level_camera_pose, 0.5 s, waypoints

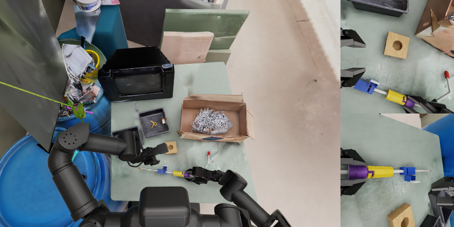R 127 1294 156, -69 71 11, 16 0 99, 26. L -56 1228 247, 34 93 15, 31 4 -95, 41. Camera 1314, 2 92 38, 100 -2 0
R532823289431571511516500599026 L486807312534593515531504405041

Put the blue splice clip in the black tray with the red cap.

R532823289431571511516500599000 L486811298528596499494501400043
